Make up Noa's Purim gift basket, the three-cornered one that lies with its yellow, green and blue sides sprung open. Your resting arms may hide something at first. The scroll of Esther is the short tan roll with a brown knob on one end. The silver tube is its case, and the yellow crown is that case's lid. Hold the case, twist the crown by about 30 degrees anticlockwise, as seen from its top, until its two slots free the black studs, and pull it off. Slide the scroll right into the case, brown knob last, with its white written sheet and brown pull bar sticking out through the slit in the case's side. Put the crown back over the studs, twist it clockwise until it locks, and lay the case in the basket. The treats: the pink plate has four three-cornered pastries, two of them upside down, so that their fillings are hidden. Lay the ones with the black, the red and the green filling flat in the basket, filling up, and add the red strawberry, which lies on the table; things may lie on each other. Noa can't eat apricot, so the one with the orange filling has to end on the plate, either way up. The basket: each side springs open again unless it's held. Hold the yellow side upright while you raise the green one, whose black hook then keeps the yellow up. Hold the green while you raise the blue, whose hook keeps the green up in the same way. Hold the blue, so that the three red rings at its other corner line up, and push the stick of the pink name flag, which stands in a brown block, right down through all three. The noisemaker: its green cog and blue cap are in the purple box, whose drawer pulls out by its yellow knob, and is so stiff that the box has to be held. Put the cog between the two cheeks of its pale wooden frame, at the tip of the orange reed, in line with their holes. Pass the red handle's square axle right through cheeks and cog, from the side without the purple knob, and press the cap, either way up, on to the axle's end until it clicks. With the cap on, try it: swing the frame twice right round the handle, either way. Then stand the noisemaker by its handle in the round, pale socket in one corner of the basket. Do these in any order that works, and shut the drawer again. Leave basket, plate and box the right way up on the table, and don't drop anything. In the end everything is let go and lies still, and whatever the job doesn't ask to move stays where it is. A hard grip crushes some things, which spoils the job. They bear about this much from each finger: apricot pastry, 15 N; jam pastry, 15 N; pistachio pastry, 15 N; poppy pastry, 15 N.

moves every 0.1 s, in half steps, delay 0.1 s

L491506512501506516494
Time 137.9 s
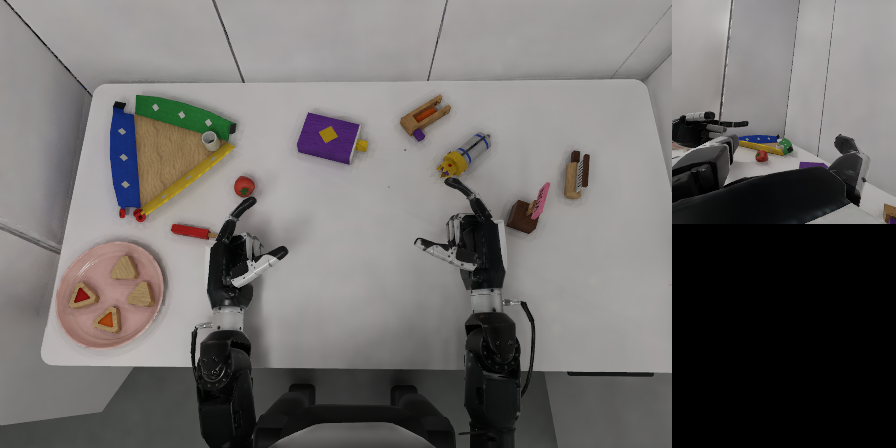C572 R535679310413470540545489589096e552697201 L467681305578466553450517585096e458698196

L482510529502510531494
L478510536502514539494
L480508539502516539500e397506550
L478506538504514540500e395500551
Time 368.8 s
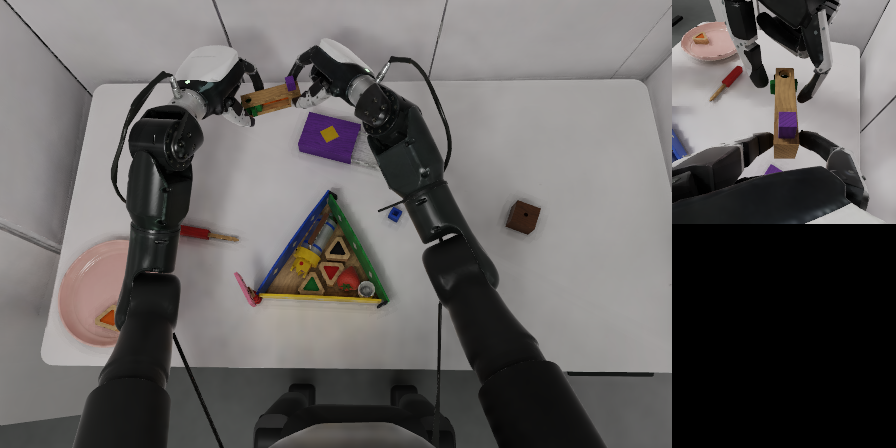C572 R478676363424562481475499597021e538656281 L461674357530595501523491597044e428667272

L423436480509498506496
L413476455504502511500
L419532436499500516500
L424562433498496520500
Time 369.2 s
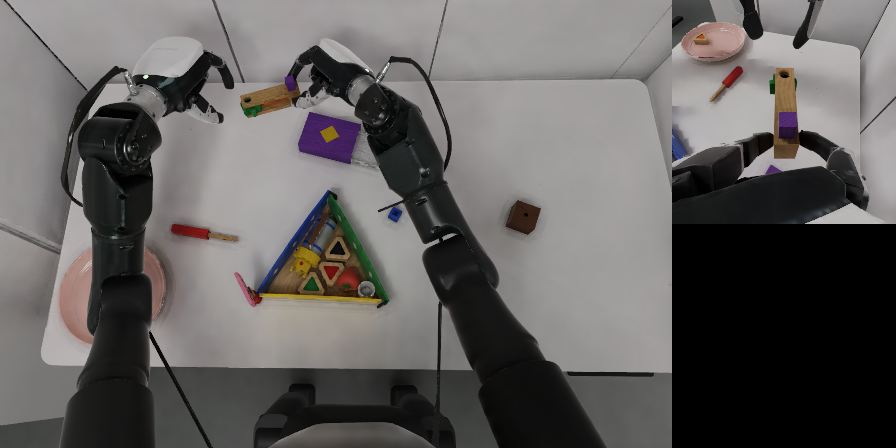C572 R477676363424562481475499597021e538656281 L449665352527596505524489596045e419665270

L436574427496496518500e440542424
L442576424494496517500e443538421
L442576426496494518494
L446574427497494516494
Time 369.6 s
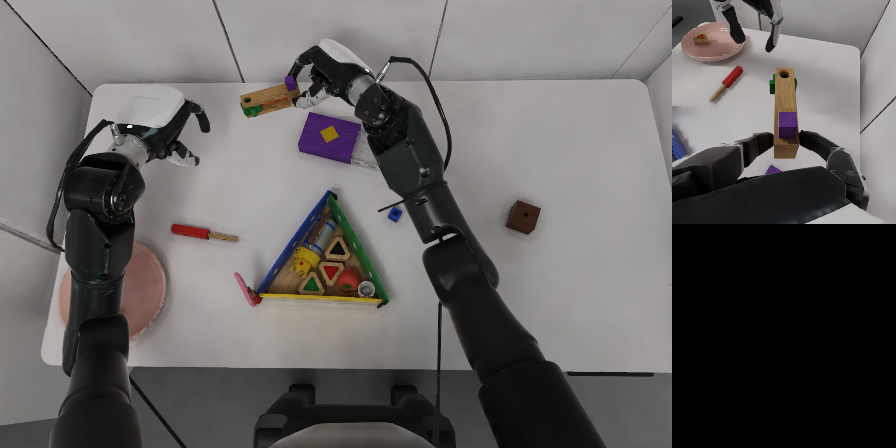C572 R477676363424562481475499597021e538656281 L438677339516599503523493597044e409672257

L448574428497496514500
L450572428495496513500
L453568431495496513500
L456560438495496513500
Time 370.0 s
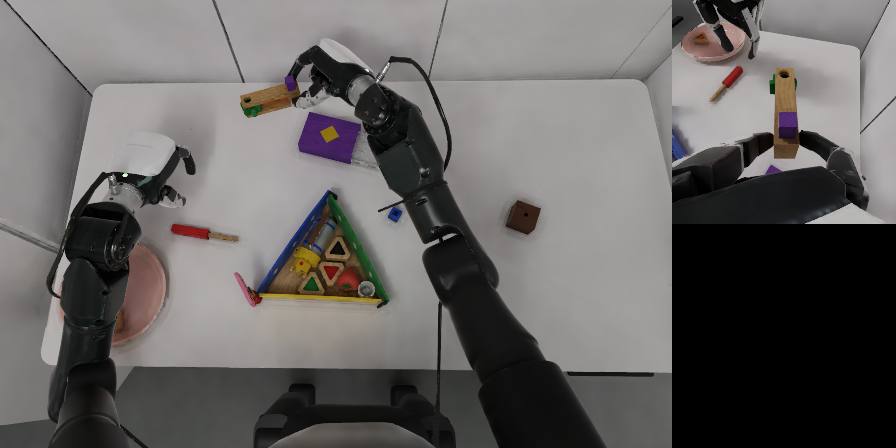C572 R477676363424562481475499597021e538656281 L429690326508600502520497598042e404679242

L464556447496498511500
L472556457496498509500
L482556468497500505500
L491554476495500503500
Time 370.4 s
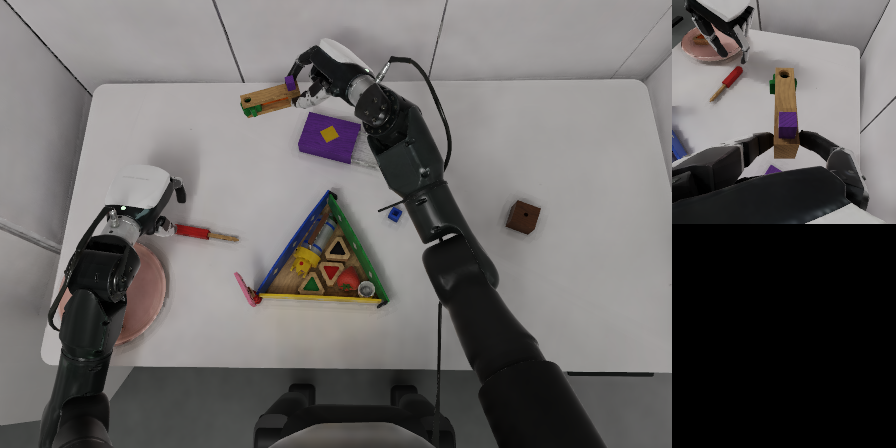C572 R477676363424562481475499597021e538656281 L423700317502600500519500598042e401682231

L491546484
L494536489499500504500
L499520494
L503512495
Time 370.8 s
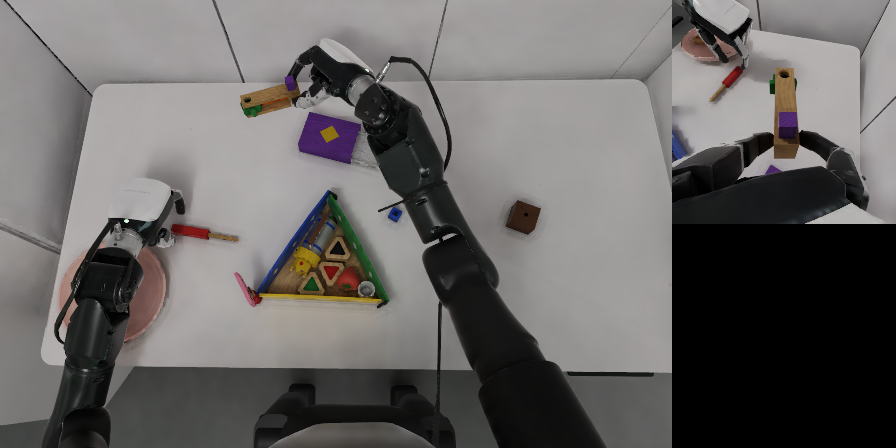C572 R477676363424562481475499597021e538656281 L421706315500600499517501598042e401684226

L502504498
hold
hold
hold
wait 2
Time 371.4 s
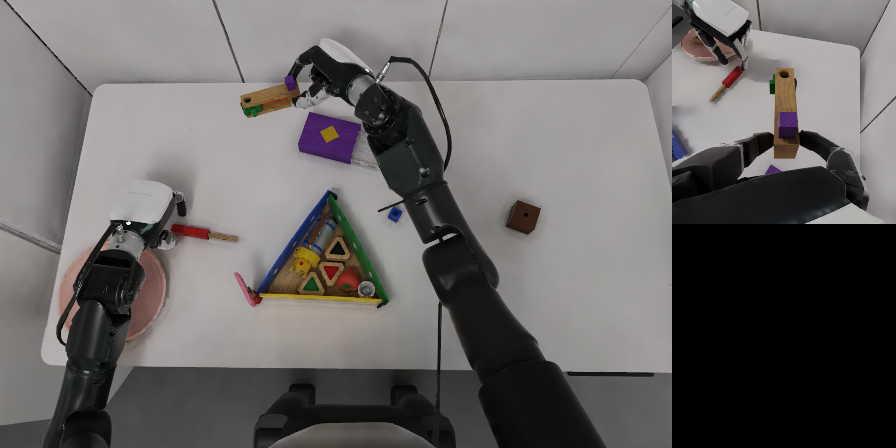C572 R477676363424562481475499597021e538656281 L421707315499600499518501598042e402684226

L502514498
L500524498
L501528494496502499500
L501522496
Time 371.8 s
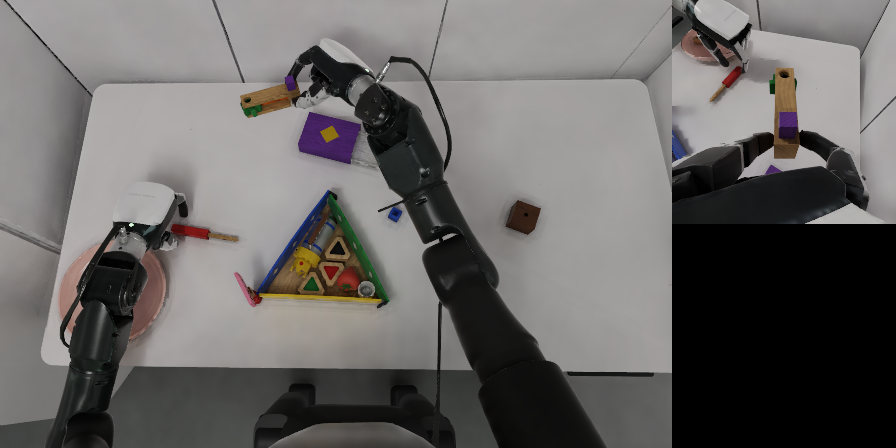C572 R477676363424562481475499597021e538656281 L421709315499600500518501598042e402685225

L500516500
L502514500
L502516500
L502516500502500498500e512510492
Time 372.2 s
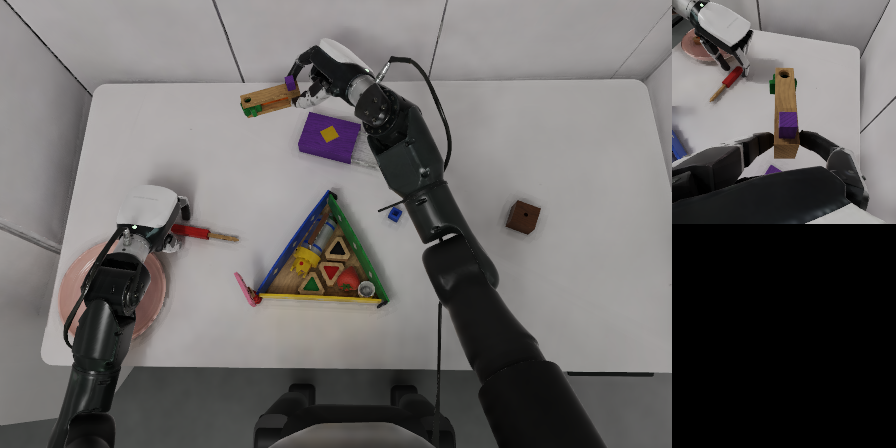C572 R477676363424562481475499597021e538656281 L421713315499600499519502598042e403685224

L502514500e512510492
L503510496498500498461
L501510496498500500461
L500504498498500500490
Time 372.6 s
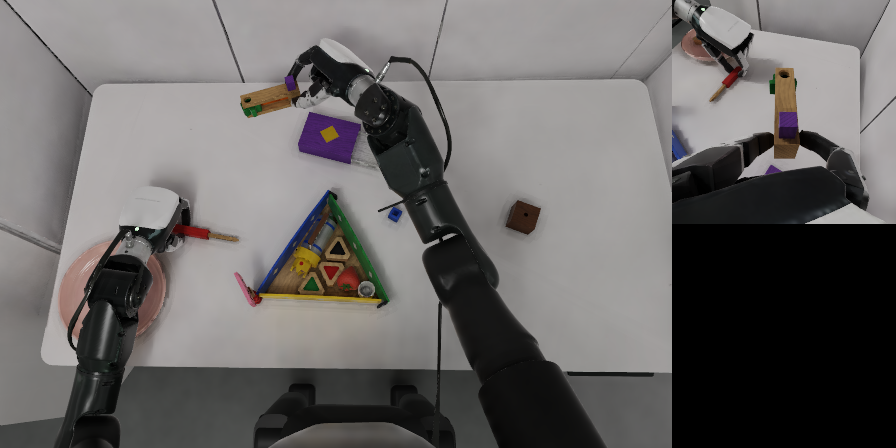C572 R477676363424562481475499597021e539656281 L421714315500600500519500598014e404686224

L501504496498500500490
L500504498498500500490
L500504498
L500504498
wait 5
R518480471502486500490 L499462506504500501490
R537458442502470500490 L497420514508500500490
R550448437504464501490 L514422513502500488490
R555448444504468501490 L521438515496500479490
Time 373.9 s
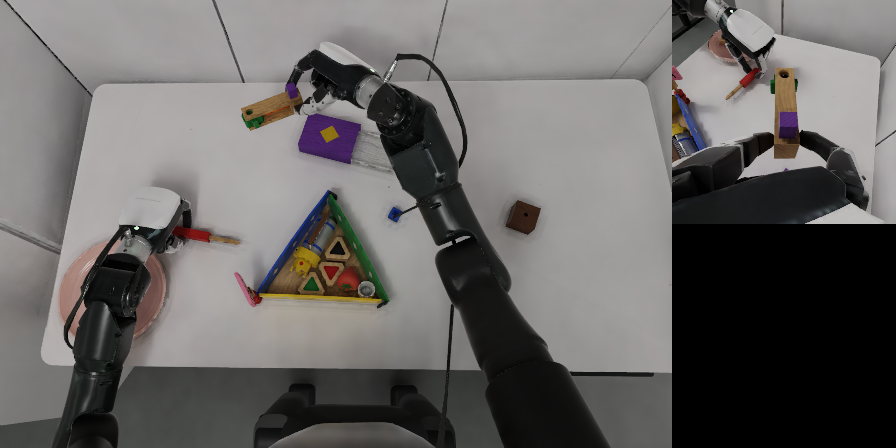C572 R480671355426561471462498593021e544658281 L423710313502600497520503598014e404686225

R546450448504470501490e543504499 L536460514494504470490
R539452449505472503490e533500499 L543468517495506466490
R534452456505476505490 L543472521495504466490
R533456462504478503490 L546472522493504466490
